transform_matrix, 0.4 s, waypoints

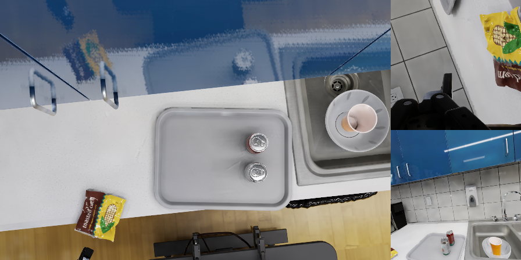R 248 392 88, 84 -47 -25, -9 34 -94, 65. Camera 421 71 1372, 10 -1 -99, -11 -99 0
matrix: -0.527 -0.092 0.845 0.248 -0.815 0.336 -0.472 0.392 -0.241 -0.937 -0.252 0.088; gripper: 0.065

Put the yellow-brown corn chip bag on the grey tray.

matrix: -0.341 0.005 0.940 0.247 -0.940 -0.007 -0.341 0.392 0.004 -1.000 0.007 0.019; gripper: 0.066
